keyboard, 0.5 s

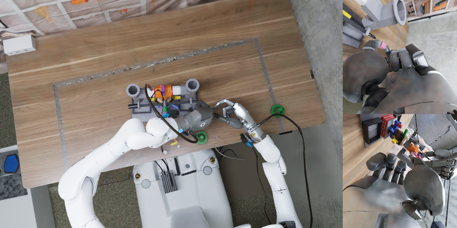R 180 1175 209, -99 11 7, -8 -16 -98, 18, tips -45 -145 237, -43 -170 235, -11 -127 172, 11 -127 167, 23 -134 139. L 104 1129 217, -2 60 80, 99 -8 8, 12, tips -67 153 217, -68 175 219, -32 148 127, -13 151 125, 2 166 111. Camera 1384, 0 99 16, 100 0 0

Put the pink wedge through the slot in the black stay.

R> d8 f15 w40 k1 q5 l19 z2 L> a8 f16 w31 q2 x12
